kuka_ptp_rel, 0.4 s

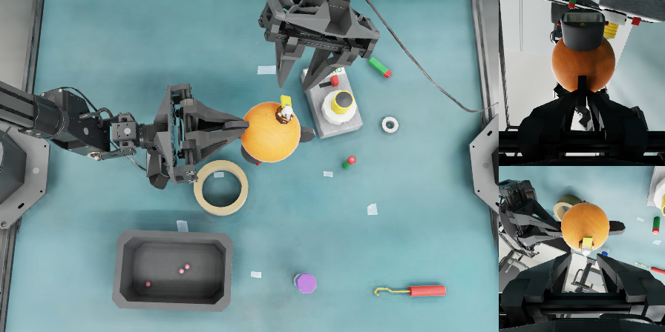R joints -27 10 0 34 72 48, 95 -41 211, -46 32 -83, 2 -93 -37, 33. L joints 7 13 59 0 -73 168, 40 47 144, 9 -100 -1, 97 9 -22, 10. Camera -151 35 781, 20 -2 -98, 0 -100 2

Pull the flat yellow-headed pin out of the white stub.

R: PTP_REL {A1 0.48, A2 0.67, A3 1.86, A4 1.34, A5 -2.61, A6 -1.15}
R: GRIP(31.6)
L: GRIP(0.0)
